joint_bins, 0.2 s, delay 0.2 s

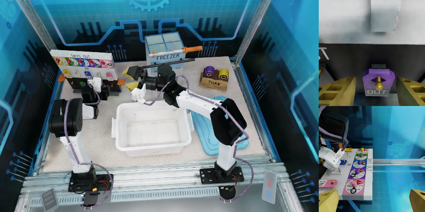R joints 39 106 78 27 -36 -91, 363 113 303, 26 97 -1, 0 1 100, 73. L joints 1 115 49 47 9 3, 510 291 74, 93 -13 -34, -14 -99 0, 43. Camera -183 2 945, 53 -3 -85, -5 -100 0

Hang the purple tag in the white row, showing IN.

128 128 128 128 128 128 203 128 127 128 127 128 128 65
